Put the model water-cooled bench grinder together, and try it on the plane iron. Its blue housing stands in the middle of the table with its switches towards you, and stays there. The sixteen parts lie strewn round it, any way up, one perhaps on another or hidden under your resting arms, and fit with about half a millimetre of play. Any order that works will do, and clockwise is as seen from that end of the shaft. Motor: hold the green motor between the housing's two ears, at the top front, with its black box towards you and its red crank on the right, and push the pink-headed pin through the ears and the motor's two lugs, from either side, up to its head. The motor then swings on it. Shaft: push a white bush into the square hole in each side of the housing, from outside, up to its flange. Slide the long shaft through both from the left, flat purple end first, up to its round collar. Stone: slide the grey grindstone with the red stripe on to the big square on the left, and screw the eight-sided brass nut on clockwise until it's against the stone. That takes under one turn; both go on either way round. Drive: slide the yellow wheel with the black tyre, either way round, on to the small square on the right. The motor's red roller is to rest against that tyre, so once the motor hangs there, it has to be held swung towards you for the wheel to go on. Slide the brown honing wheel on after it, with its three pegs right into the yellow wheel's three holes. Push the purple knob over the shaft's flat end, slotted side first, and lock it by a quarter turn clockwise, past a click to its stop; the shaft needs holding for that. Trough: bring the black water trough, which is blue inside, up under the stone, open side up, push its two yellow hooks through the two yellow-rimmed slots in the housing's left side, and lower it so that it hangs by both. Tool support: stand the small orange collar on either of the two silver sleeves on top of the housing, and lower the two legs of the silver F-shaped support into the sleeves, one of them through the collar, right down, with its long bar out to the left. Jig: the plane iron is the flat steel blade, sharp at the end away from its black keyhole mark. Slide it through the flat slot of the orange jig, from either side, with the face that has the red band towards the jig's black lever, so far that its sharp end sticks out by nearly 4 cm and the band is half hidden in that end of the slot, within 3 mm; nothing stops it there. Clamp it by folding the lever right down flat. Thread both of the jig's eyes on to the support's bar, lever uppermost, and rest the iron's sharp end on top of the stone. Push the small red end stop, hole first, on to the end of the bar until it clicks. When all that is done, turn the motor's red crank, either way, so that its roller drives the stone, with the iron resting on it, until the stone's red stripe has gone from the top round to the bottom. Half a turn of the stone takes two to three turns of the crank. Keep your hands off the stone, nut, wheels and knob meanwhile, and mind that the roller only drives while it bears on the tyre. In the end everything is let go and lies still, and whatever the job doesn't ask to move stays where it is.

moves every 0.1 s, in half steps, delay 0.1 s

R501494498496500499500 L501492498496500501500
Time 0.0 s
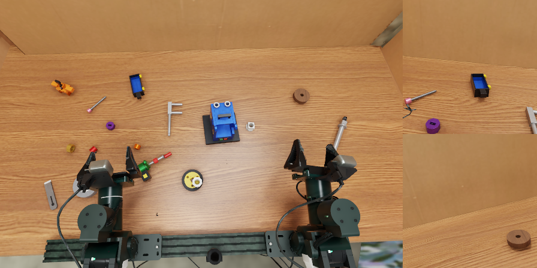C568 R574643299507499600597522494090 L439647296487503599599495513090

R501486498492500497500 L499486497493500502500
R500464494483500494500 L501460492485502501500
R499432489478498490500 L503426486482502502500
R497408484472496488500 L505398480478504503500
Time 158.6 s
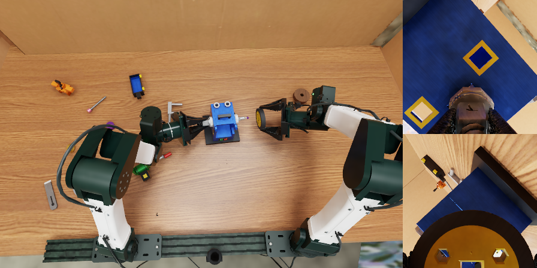C568 R550676333412541525513571430071 L505676329593518533488431571018

R478496503494502513490 L508502501
R475496500492500512490 L508502501
R477496500494500511490 L508502501
R481496500497500509490 L508502501
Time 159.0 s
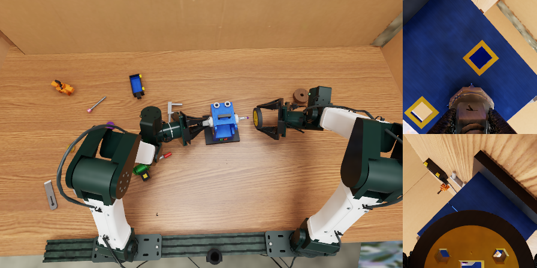C568 R548677334412539526510569429071 L505676329593518533488431571018

R480494495495500509490 L508502501
R479490495497498509490 L508502501
R482488496497496508490 L508502501
R488486498500496506490 L508502501
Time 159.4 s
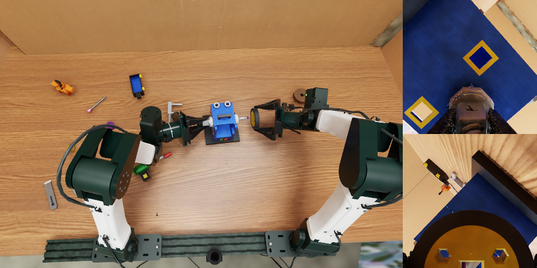C568 R546678334412539526508568427071 L505676329593518533488431571018

R492484499502498507490 L508502501
R492484499502498505490 L508502501
R492484499502496505490 L508502501
R492484499504496506490 L508502501
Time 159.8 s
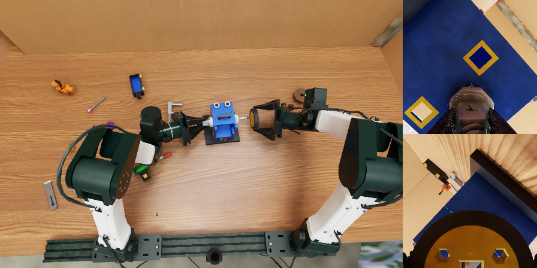C568 R545678334411539526507567426071 L505676329593518533488431571018

R494484500504496506490 L508502501
R495486502505498504490 L508502501
R497488503 L508502501
R499492504 L508502501
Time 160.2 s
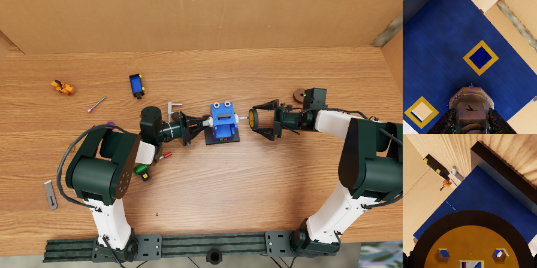C568 R544678333410536525507567426071 L505676329593518533488431571018

R501492503 L508502501
R501494503 L508502501
R501494503 L508502501
R501494503 L508502501
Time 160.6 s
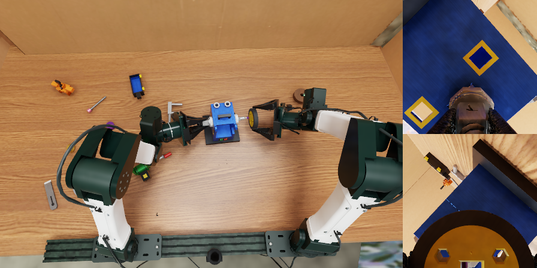C568 R544677334410536525507567426071 L505676329593518533488431571018

R501494503 L508502501
R501494503 L508502501
R502496501 L508502501
L508502501
L508502501
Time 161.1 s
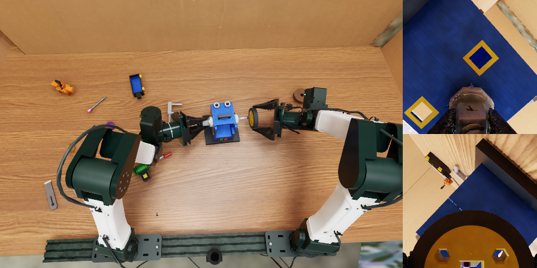C568 R544677334410536525507568427071 L505676329593518533488431571018

L508502501
L508502501
R499500502 L508502501
R497500503 L508502501
R493500502 L508502501
R487500500 L508502501
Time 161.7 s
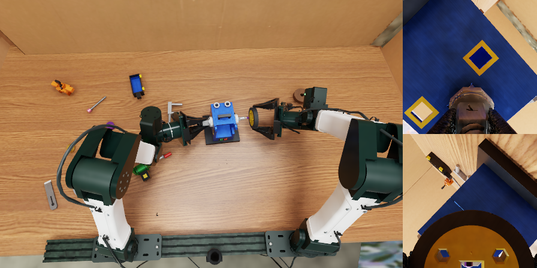C568 R544676334410536526507569428071 L505676329593518533488431571018

R488502498 L508502501
R492506493 L508502501
R496510492 L508502501
R496510492 L508502501
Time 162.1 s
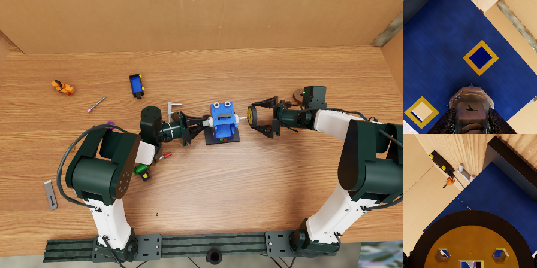C568 R543675335410535526507570428071 L505676329593518533488431571018

R496508492 L508502501
R496508492 L508502501
R498508495 L508502501
R499506497 L508502501
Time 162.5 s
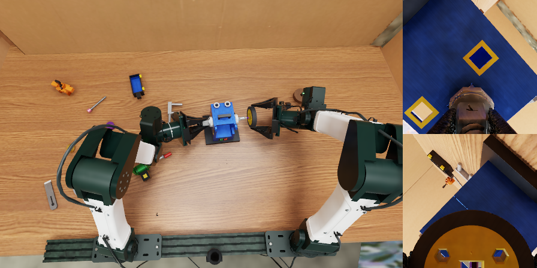C568 R543676334410535525506569428071 L505676329593518533488431571018

L508502501
L508502501
L508502501
L508502501
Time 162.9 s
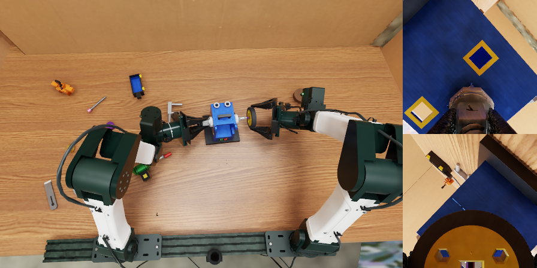C568 R543676334410536525507568427071 L505676329593518533488431571018

L508502501
L508502501
R498500499 L508502501
R496500499 L508502501
R494500498 L508502501
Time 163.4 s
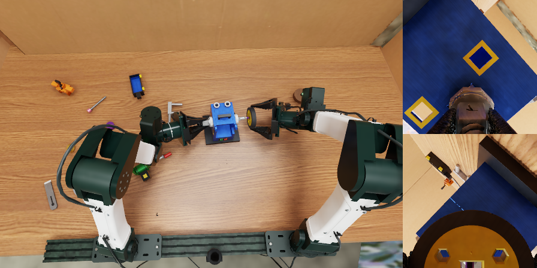C568 R543676334410536525507568427071 L505676329593518533488431571018

R492498499 L508502501
R492498499 L508502501
R494498500 L508502501
R494500498 L508502501
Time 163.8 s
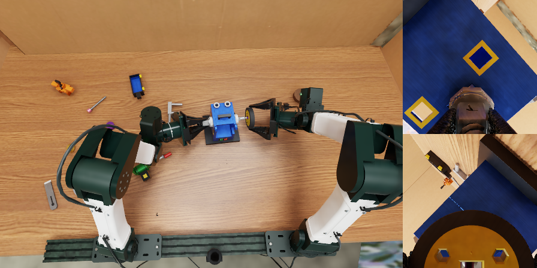C568 R541676334410536525507569428071 L505676329593518533488431571018

R494500500 L508502501
R492500499 L508502501
R494500500 L508502501
L508502501
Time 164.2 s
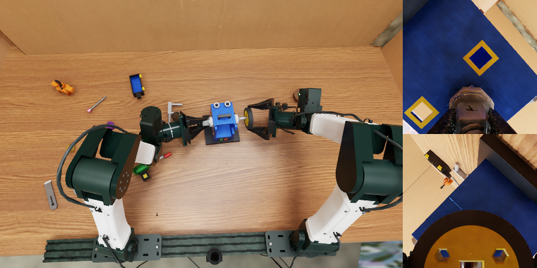C568 R540677334410536525507569428071 L505676329593518533488431572018

L508502501
L508502501
L508502501
L508502501
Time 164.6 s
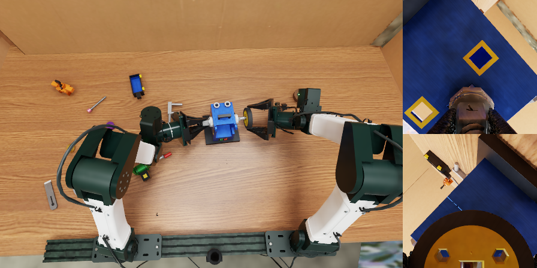C568 R540677334410536525507568427071 L505676329593518533488431572018

L508502501
L508502501
L508502501
L508502501
L508502501
L508502501
L508502501
L508502501
R494498498 L508502501
R486498497 L508502501
R480498495 L508502501
R479500495 L508502501
R483500494 L508502501
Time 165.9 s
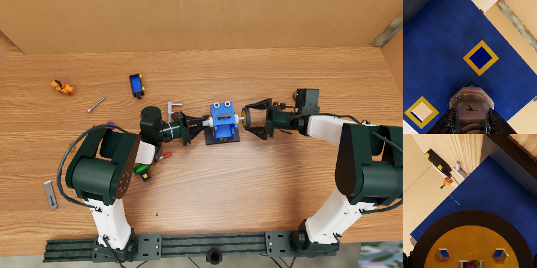C568 R538676334410536526507570429071 L505676329593518533488431572018

R485500495 L508502501
R487500495 L508502501
R485500495 L508502501
R485500495 L508502501
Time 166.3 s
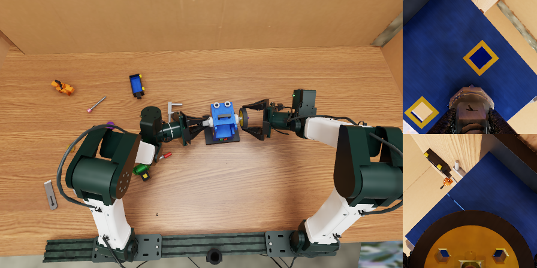C568 R536676334411536526507569428071 L505676329593518533488431572018

R485500495 L508502501
R484500497 L508502501
R486500497 L508502501
R485500495 L508502501
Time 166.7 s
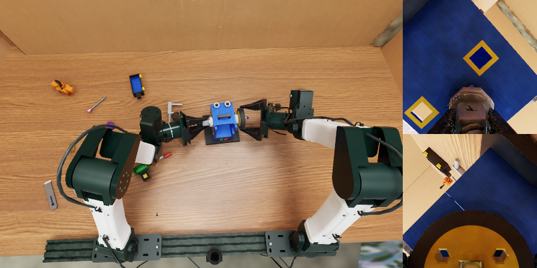C568 R533676333410536526507569428071 L505676329593518533488431572018

R487500495 L508502501
R491500497 L508502501
R491500497 L508502501
R491500497 L508502501
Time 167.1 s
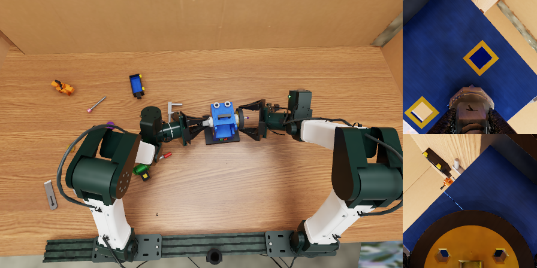C568 R533676333411536527506569428071 L505676329593518533488431572018

R491498497 L508502501
R491500497 L508502501
R491498497 L508502501
R491498497 L508502501
R492498497 L508502501
R492498497 L508502501
R492498497 L508502501
R492498497 L508502501
R492498497 L508502501
R492498497 L508502501
R492498497 L508502501
R494498498 L508502501
R494498498 L508502501
R494500498 L508502501
R494498498 L508502501
R494498498 L508502501
R494498498 L508502501
R494498498 L508502501
R494498498 L508502501
R494498498 L508502501
R494498498501496503514 L508502501
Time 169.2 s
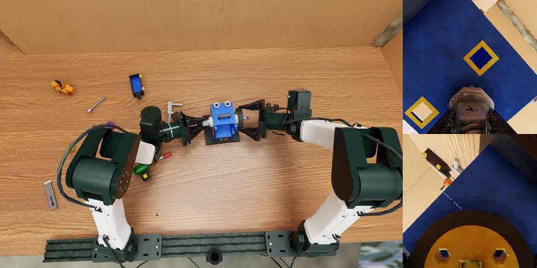C568 R532676333411537527506568427071 L505676329593518533488431572018

R494498498501496503514 L508502501
R495498496499496502512 L508502501
R513500506 L508502501
R518500508 L508502501
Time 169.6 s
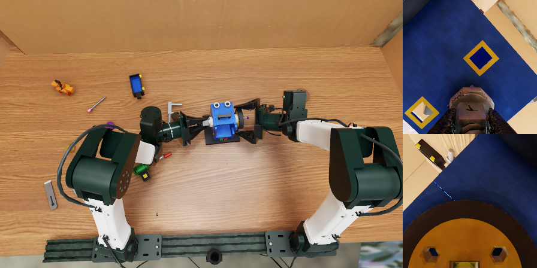C568 R529676331410536523509568427084 L505676329593518533488431572018

R518500508 L508502501
R526498509501506498500 L508502501
R532496507503506499500 L508502501
R530494504503506497500 L508502501
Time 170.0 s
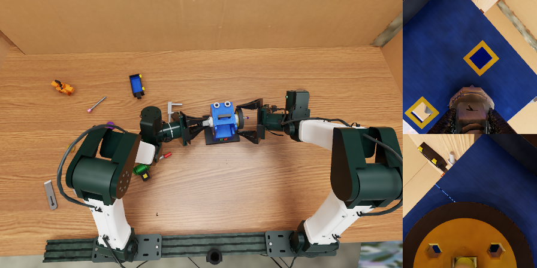C568 R531676332410536524507567426084 L505676329593518533488431572018

R527490501 L508502501
R534482495 L508502501
R541476493507500498500 L508502501
R542474495509500499500 L508502501
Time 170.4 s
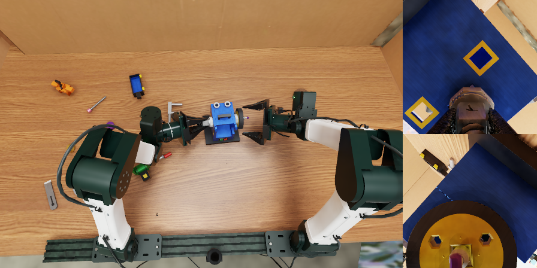C568 R537676331411537525505564424084 L505676329593518533488431572018

R527476503513498498500 L508502501
R520476503513496498500 L508502501
R519480500511496498500 L508502501
R521480501511498498500 L508502501
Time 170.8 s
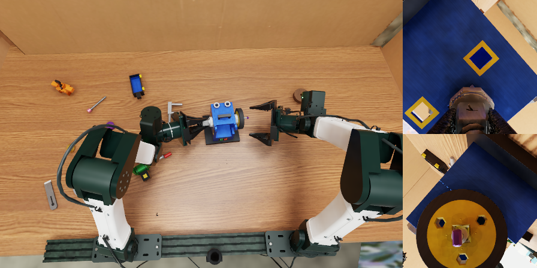C568 R541674329411537525505564424084 L505676329593518533488431572018

R520480503511500498500 L508502501
R518480502511500499500 L508502501
R518482502509498499500 L508502501
R519482500507498498500 L508502501
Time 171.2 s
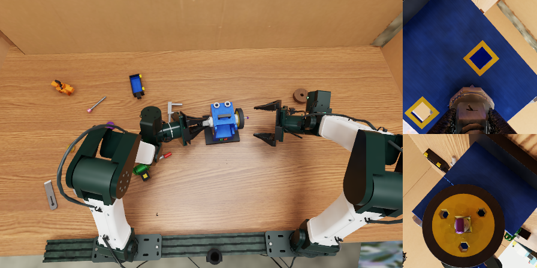C568 R544673329411537526505566425084 L505676329593518533488431572018

R514484503509498499500 L508502501
R507488504509498499500 L508502501
R502492505507500498500 L508502501
R502492505 L508502501
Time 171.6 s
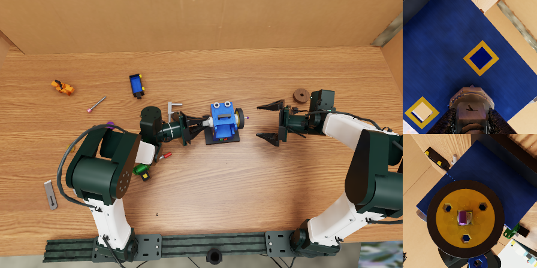C568 R546672328411537526506566425084 L505676329593518533488431572018

R503492503 L508502501
R501494503 L508502501
R501494503 L508502501
L508502501
L508502501
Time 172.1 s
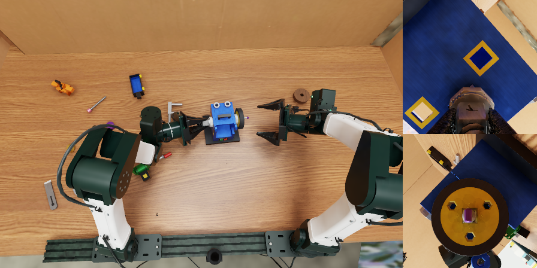C568 R546670329411537526506568427084 L505676329593518533488431572018

L508502501
L508502501
L508502501
L508502501
L508502501
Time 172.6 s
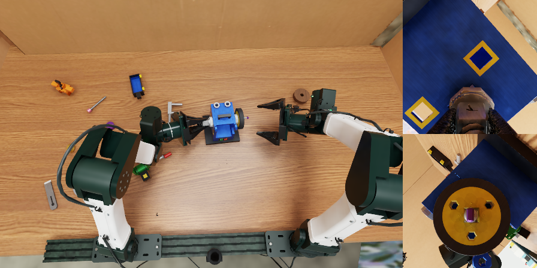C568 R546670329411537526506568427084 L505676329593518533488431572018

L508502501
L508502501
L508502501
R499506502499500496500 L508502501
R497508503499498491500 L508502501
R501516511498500480500 L508502501
R502520518497500472500 L508502501
R507522528499500460500 L508502501
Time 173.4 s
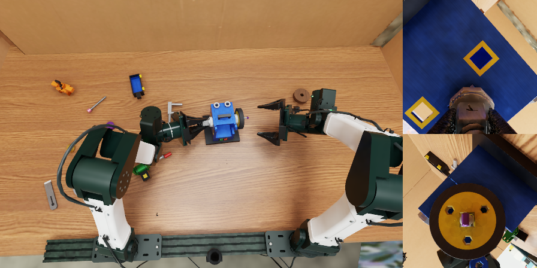C568 R547672329413541527508566425084 L505676329593518533488431572018

R508526532498500451500 L508502501
R514528532500500445500 L508502501
R521528532499500441500 L508502501
R528526531500500439500 L508502501
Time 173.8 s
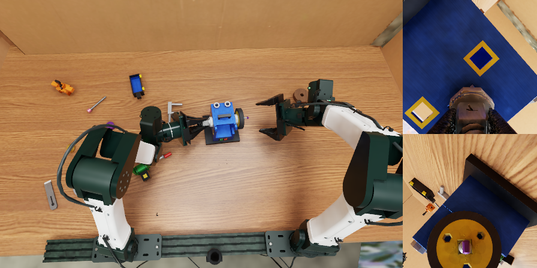C568 R548674333424559526521561424084 L505676329593518533488431572018

R532520530502500439500 L508502501
R535516527500500439500 L508502501
R538512526500500439500 L508502501
R546506533502498437500 L508502501
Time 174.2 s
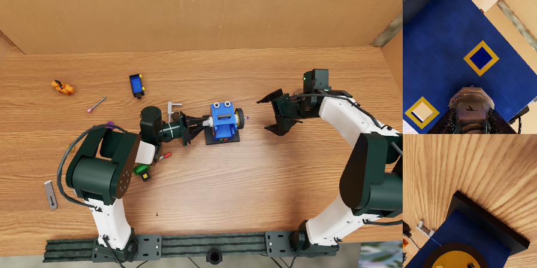C568 R552676337443578525536552422084 L505676329593518533488431572018

R553504537502498437500 L508502501
R569508547501498441500 L508502501
R577518554498500444500 L508502501
R571530546493500451500 L508502501
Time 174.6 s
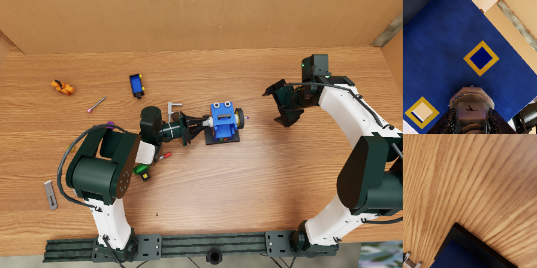C568 R558673342462588528547544424084 L505676329593518533488431572018

R572538542490498454500 L508502501
R580536544490498456500 L508502501
R588534551492498457500 L508502501
R571532535493498466500 L508502501
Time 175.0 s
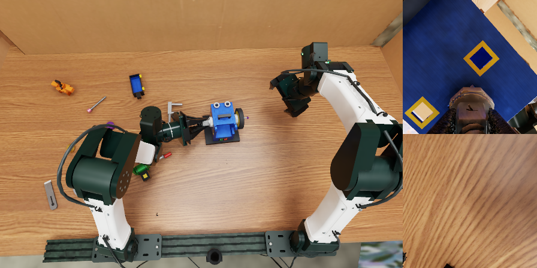C568 R567674350480594527555533423084 L505676329593518533488431572018

R572532531490496467500 L508502501
R574532530487496464500 L508502501
R581534536487496464500 L508502501
R568536523486496468500 L508502501
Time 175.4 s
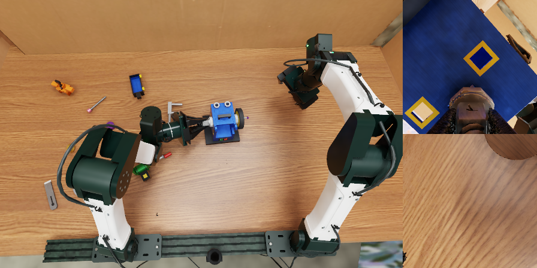C568 R579675357496597526559523423084 L505676329593518533488431572018

R560534516487496470500 L508502501
R552532514488496473500 L508502501
R550530513488498475500 L508502501
R546532507486498478500 L508502501
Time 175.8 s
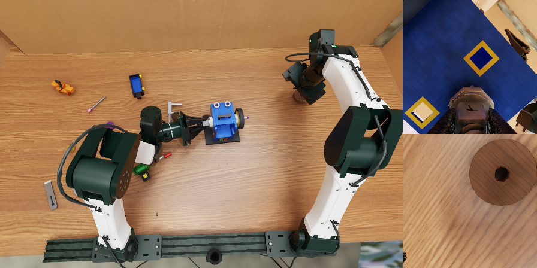C568 R586676361506597524562515423084 L505676329593518533488431572018

R540532505488498481500 L508502501
R535532503489498483500 L508502501
R527530501488498485500 L508502501
R526530498488498485500 L508502501
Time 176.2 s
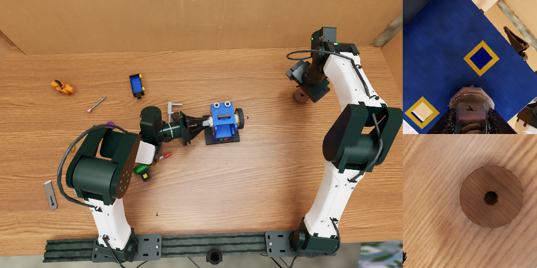C568 R591677363512597522563510423084 L505676329593518533488431572018

R528530499488498485500 L508502501
R530532500488498485500 L508502501
R528532499487498487500 L508502501
R522532497489500490500 L508502501
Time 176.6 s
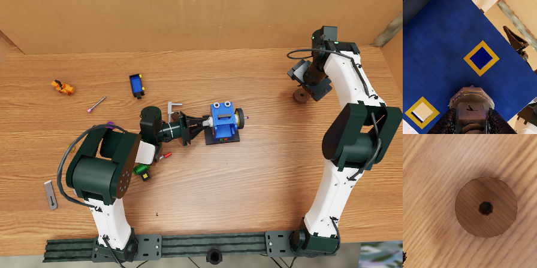C568 R593677363515596522563507423084 L505676329593518533488431572018

R516530495489500490500 L508502501
R514528496490500492500 L508502501
R512528496490498492500 L508502501
R510530495490498492500 L508500501
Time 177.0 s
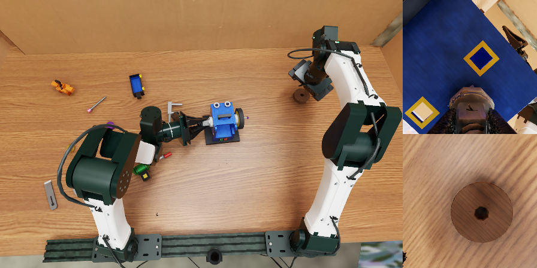C568 R594677364517596521563506423084 L505676329593518533488431572018

R508528494491500495500 L508502501
R506516496495500496500 L508502501
R504502501 L508502501
R501496503 L508502501
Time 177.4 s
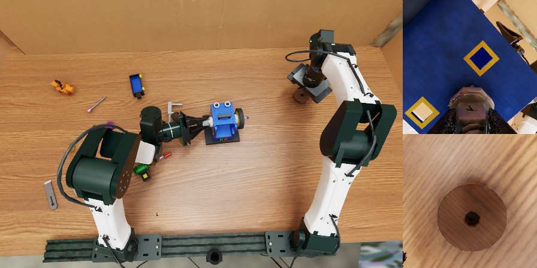C568 R595681363519597517564501423084 L505676329593518533488431572018

L508502501
L508502501
L508502501
L508502501
R501514503500508500500 L508502501
R504528506499518502500 L508502501
R508542507497526501500 L508502501
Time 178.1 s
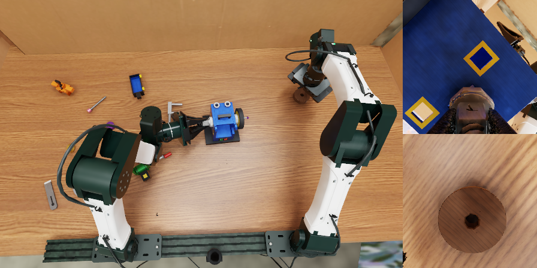C568 R596681363520597517563501422084 L505676329593518533488431572018

R508546507499530502500 L508502501
R506532502500526500500 L508502501
R505524504502518501500 L508502501
R508518509504510499500 L508502501
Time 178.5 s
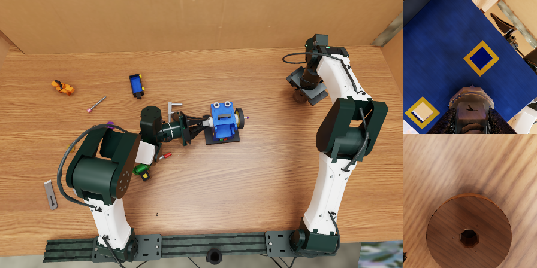C568 R597688363521597512554499416084 L505676329593518533488431572018

R508520509504506499500 L508502501
R506518506 L508502501
R506522500 L508502501
R507526498 L508502501
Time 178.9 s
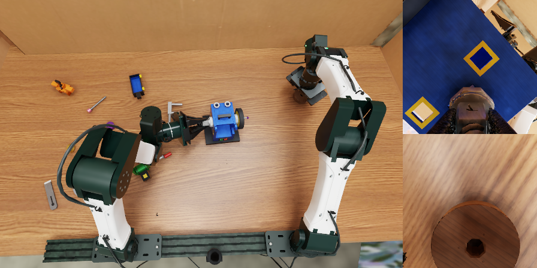C568 R597689365521597514553501415084 L505676329593518533488431572018

R509530499 L508502501
R510532497497506501500 L506502500
R508530494496504501500 L508502501
R506522496 L508502501
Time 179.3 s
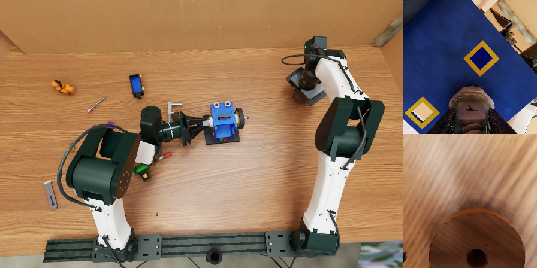C568 R598692365521597514553501415084 L505676329593518533488431572018

R504512499 L508502501
R504506501 L506502502
R504506501 L508502501
R504506501 L508500501
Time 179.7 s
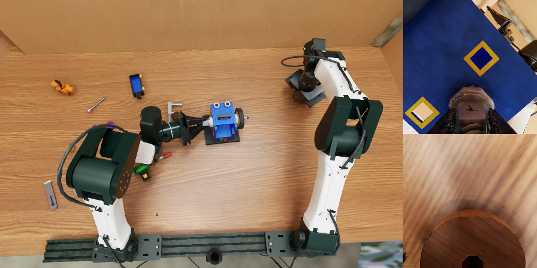C568 R598693365521597513552500415084 L505676329593518533488431572018

R504504501 L508502501
L508502501
L508502501
L508502501
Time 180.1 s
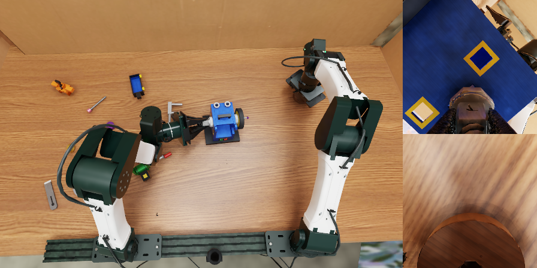C568 R598694365521597513552500414084 L505676329593518533488431572018

L508502501
L508502501
L506502500
L508502501
R498500499500500500460 L508502501
R498500499500500500460 L508502501
R499500497500500500460 L506502500
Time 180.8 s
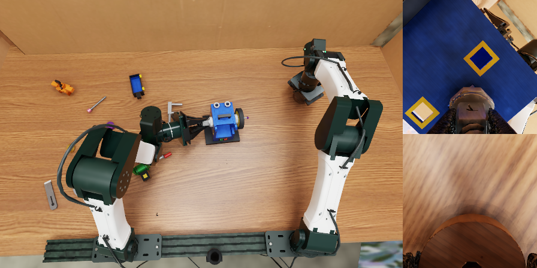C568 R598694365522597513551500414064 L505676329593518533488431572018

R499500497500500500460 L508502501
R499500497500500500460 L508502501
R499502496500500500460 L508500501
R499502496 L508502501
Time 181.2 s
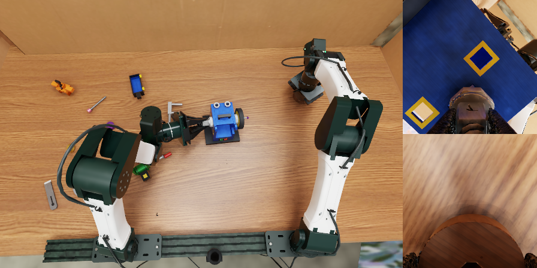C568 R599694366522597513551500414060 L505676329593518533488431572018

R498500495 L508502501
R498500495 L508502501
R498500495 L508502501
R498502495 L508502501
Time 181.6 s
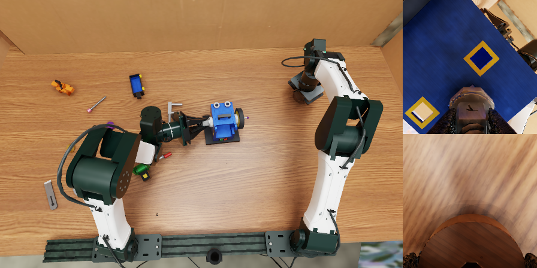C568 R599694366522597514551501414060 L505676329593518533488431572018

R499502496 L508502501
R499500496 L508500501
R499502496 L508502501
R499500496 L508502501
R499502496 L508502501
L508502501
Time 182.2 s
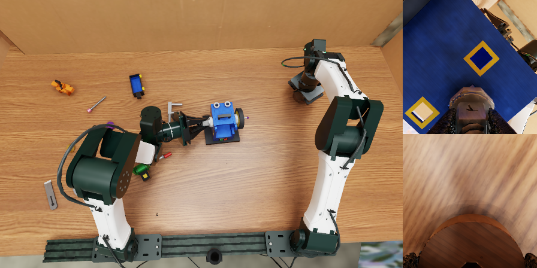C568 R599694366522597514551501414060 L505676329593518533488431572018

L508502501
L508500501
R498494499 L508502501
R498486499 L508502501
R494470498499500504490 L508502501
R491456497498498506490 L508502501
R476446496499494515490 L508502501
